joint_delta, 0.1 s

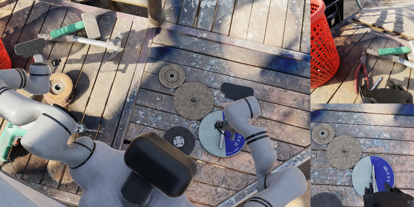R joints 63 105 -120 -67 -127 -85 209, 383 -77 94, 12 5 -99, 41 -91 0, 39. L joints 6 -55 135 96 163 42 -289, 223 597 77, 33 47 -82, 81 -59 -1, 63. Camera -74 -106 1360, 29 21 -93, 58 -81 0

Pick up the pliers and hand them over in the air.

R500500500500500500500501 L526485489469510467504501
